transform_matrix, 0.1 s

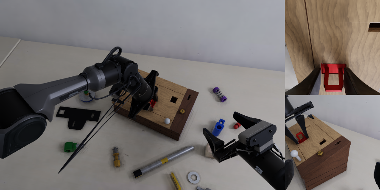R 336 -219 173, 75 62 -24, 64 -77 0, 100. L 419 -10 100, 23 -34 -91, 90 -28 33, 30. Camera 9 -63 697, 59 12 -80, 20 -98 0
right matrix: 0.188 0.638 0.747 0.336 0.156 -0.770 0.618 -0.219 0.970 0.000 -0.245 0.173; gripper: 0.100
left matrix: 0.367 0.901 0.232 0.419 0.899 -0.280 -0.336 -0.010 -0.237 0.332 -0.913 0.100; gripper: 0.030

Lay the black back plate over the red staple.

right matrix: 0.189 0.638 0.747 0.336 0.156 -0.770 0.618 -0.219 0.970 0.000 -0.245 0.173
left matrix: 0.366 0.900 0.238 0.415 0.899 -0.276 -0.340 -0.003 -0.241 0.338 -0.910 0.119
